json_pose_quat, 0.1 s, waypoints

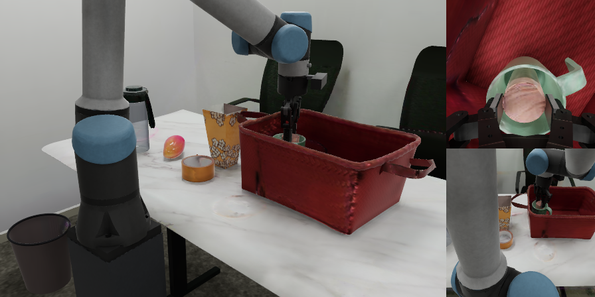R 471 -138 132, 0 0 -100, -95 -30 0, 43. Camera -435 -649 470, 73 59 -35, 63 -78 0
{"arm": {"position": [0.471, -0.138, 0.132], "rotation": [0.001, 0.807, -0.590, 0.000], "gripper": 0.043}}

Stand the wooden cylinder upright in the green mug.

{"arm": {"position": [0.470, -0.138, 0.130], "rotation": [0.001, 0.807, -0.591, -0.002], "gripper": 0.003}}
